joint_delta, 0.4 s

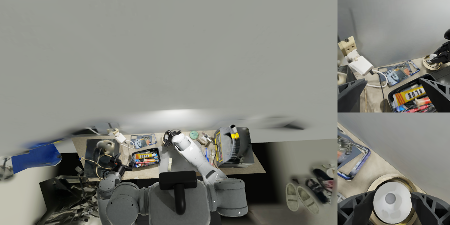R joints -80 -83 53 -69 5 38 8, 412 17 46, 42 35 -84, 64 -77 0, 52. L joints 144 -79 -116 -122 -10 13 -33, 258 286 225, 78 -25 -57, -29 -96 3, 79. Camera 12 28 1473, 39 -2 -92, -6 -100 -1

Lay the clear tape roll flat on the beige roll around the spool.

R495511497469497516507513
